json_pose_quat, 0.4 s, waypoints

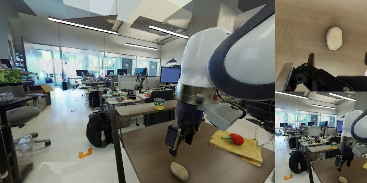R 561 225 99, 7 2 -100, -21 98 0, 89. Camera 364 476 340, 90 -40 -18, -40 -92 3
{"arm": {"position": [0.561, 0.225, 0.099], "rotation": [0.034, -0.103, 0.994, 0.005], "gripper": 0.089}}

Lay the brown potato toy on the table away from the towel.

{"done": true}
